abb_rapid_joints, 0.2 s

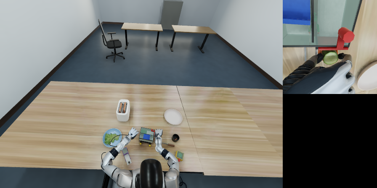R joints -42 -24 55 15 -66 51 35, 395 -112 76, 20 -14 -97, 98 -2 20, 32, tips 7 76 135, 8 122 135, -5 80 89, -20 82 88, -33 86 82. L joints -34 57 -35 -10 37 0 -21, 344 106 150, 21 -15 -96, 80 -54 26, 30, tips -5 77 132, -6 122 132, 7 81 87, 20 83 85, 34 87 79. Camera -50 65 1147, 68 1 -74, 6 -100 3
T_ROB_R: MoveAbsJ [-42.2,-24.2,54.5,14.6,-65.9,50.5,35.4], vmax, fine, tool0;
T_ROB_R: g_MoveTo 31.7;
T_ROB_R: Set_thumb [7.4,75.7,134.9];
T_ROB_R: Set_index [8.1,121.6,135.2];
T_ROB_R: Set_middle [-5.3,79.5,89.2];
T_ROB_R: Set_ring [-19.7,81.9,87.6];
T_ROB_R: Set_little [-33.4,85.6,81.9];
T_ROB_L: MoveAbsJ [-34.1,56.9,-34.7,-9.9,36.8,-0.4,-20.7], vmax, fine, tool0;
T_ROB_L: g_MoveTo 30.4;
T_ROB_L: Set_thumb [-4.6,77.4,132.4];
T_ROB_L: Set_index [-6.2,122.2,132.2];
T_ROB_L: Set_middle [6.8,81.0,87.0];
T_ROB_L: Set_ring [20.2,82.7,84.8];
T_ROB_L: Set_little [34.1,87.2,78.7];

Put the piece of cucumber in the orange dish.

T_ROB_R: MoveAbsJ [-41.9,-23.6,54.8,15.1,-65.9,50.7,35.3], vmax, fine, tool0;
T_ROB_R: g_MoveTo 41.7;
T_ROB_R: Set_thumb [8.3,73.2,135.7];
T_ROB_R: Set_index [9.2,125.6,135.5];
T_ROB_R: Set_ring [-19.7,81.9,87.7];
T_ROB_L: g_MoveTo 33.0;
T_ROB_L: Set_thumb [-4.5,77.9,132.2];
T_ROB_L: Set_index [-6.0,121.5,132.1];
